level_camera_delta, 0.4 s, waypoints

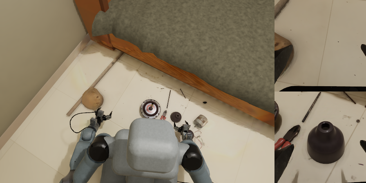R 399 1410 212, -8 58 81, 100 0 10, 101. L -250 1294 295, 28 59 76, 94 -3 -33, 101. Camera 1515, 1 94 33, 100 -1 0

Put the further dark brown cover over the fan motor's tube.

R496568557500500500500
